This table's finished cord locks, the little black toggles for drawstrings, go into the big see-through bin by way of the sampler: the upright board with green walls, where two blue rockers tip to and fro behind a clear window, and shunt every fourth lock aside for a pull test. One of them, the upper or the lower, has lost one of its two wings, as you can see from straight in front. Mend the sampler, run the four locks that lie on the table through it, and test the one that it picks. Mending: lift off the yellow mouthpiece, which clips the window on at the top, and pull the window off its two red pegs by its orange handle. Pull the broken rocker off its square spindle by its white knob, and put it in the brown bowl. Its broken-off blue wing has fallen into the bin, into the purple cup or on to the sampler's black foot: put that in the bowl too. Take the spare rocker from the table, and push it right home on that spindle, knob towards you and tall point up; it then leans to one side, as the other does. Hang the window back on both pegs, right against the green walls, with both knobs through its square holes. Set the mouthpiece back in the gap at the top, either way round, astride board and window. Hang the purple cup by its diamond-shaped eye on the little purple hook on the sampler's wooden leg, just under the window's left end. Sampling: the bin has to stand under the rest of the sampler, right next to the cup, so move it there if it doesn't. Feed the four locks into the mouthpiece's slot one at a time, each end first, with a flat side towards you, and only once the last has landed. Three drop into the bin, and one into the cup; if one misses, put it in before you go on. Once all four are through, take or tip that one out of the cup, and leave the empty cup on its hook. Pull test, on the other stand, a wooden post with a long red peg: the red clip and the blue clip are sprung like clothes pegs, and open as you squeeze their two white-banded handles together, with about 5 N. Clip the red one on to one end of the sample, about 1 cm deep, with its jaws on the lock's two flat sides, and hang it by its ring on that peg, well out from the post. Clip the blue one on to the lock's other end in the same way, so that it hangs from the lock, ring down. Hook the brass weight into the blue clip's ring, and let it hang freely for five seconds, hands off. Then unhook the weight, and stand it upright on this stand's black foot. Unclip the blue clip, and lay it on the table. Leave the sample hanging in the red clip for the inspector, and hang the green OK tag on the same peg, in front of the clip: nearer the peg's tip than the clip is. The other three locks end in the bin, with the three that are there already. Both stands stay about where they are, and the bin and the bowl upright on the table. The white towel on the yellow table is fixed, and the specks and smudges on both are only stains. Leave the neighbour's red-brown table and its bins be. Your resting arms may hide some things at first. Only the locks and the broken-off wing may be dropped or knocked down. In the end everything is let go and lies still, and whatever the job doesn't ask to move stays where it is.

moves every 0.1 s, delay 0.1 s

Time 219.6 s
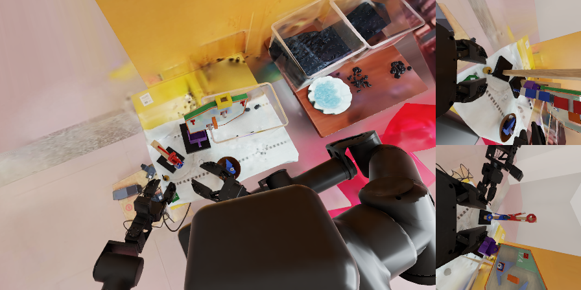C575 R481689271415528545546496589049e609643274 L446721268518558580597500478041e428636145

R513492503500492500500 L501504506
R513491501500490501500
R515494505501491500500
R510494503500494500500
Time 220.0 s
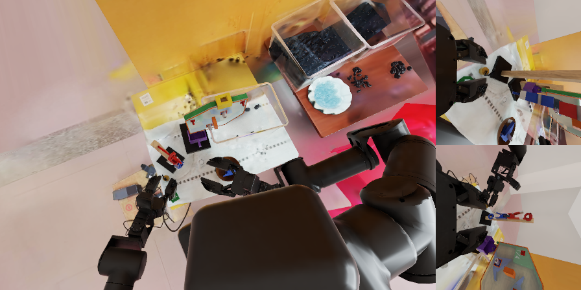C575 R487687272410528533533496594049e618632278 L446722271517557580598500479041e430639147

R507495502500495500500
R506495501500495500500
R507496502500495500500
R506496501500496501500
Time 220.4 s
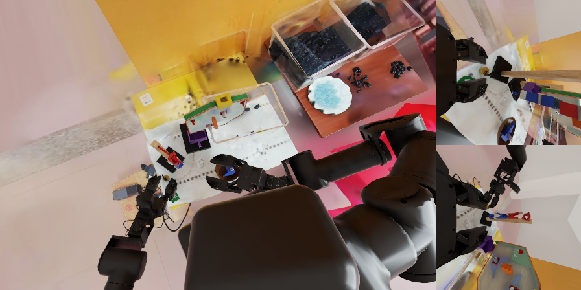C575 R490685273407528526526496597049e622627279 L446722271517557580598500479041e430639147

R506497501500496500500
R506498501500496500500
R504498502
hold
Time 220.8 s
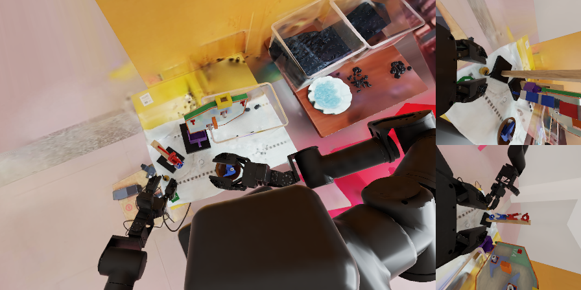C575 R493683273406527521520496598049e624623279 L446722271517557580598500478041e430639147

hold
hold
L500500500500500500460
L500500500500500500460
